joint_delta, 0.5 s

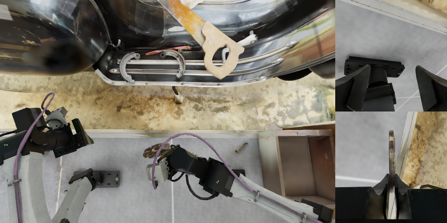R joints 65 59 41 -26 -13 -41, 112 -9 145, 10 73 -68, 91 21 35, 7. L joints 23 65 54 -74 13 1, 148 303 139, 16 -17 -97, 36 -91 22, 75. Camera 146 -1 824, 19 -4 -98, -1 -100 4

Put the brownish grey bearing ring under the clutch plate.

R411541527478410971493 L674583492565454649508
